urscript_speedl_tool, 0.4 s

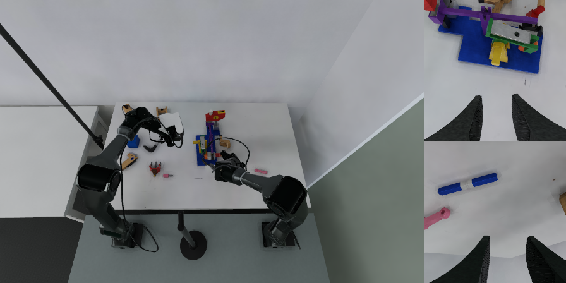R 128 886 408, 37 78 51, -68 -15 72, 35. L -138 806 490, 50 85 17, 29 2 -96, 30. Camera 980, 1 87 50, 100 -1 0

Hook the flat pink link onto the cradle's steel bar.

speedl(in_tool([-0.054, -0.045, 0.030, 0.37, 0.15, 0.56]), a=5) # right
rq_move(163) # right
speedl(in_tool([0.000, -0.001, -0.001, 0.00, 0.00, 0.00]), a=5) # left
rq_move(173) # left
